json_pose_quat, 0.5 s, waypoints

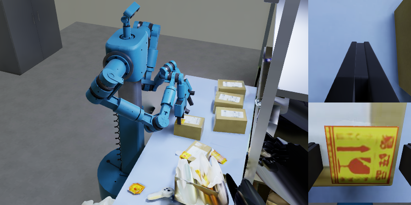R 344 -35 113, 5 -2 -100, -8 -100 2, 64. L 382 130 134, 48 -8 -88, -7 -100 5, 0. Base. Camera 588 -1614 1330, -21 80 -56, 97 26 0
{"right": {"position": [0.344, -0.035, 0.113], "rotation": [0.009, 0.999, -0.038, 0.023], "gripper": 0.064}, "left": {"position": [0.382, 0.130, 0.134], "rotation": [0.035, 0.968, -0.028, 0.247], "gripper": 0.000}, "base": [0.000, 0.000, 0.000]}

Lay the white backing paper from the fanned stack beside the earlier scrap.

{"right": {"position": [0.344, -0.039, 0.123], "rotation": [0.009, 0.999, -0.036, 0.024], "gripper": 0.056}, "left": {"position": [0.383, 0.130, 0.134], "rotation": [0.035, 0.968, -0.031, 0.249]}}
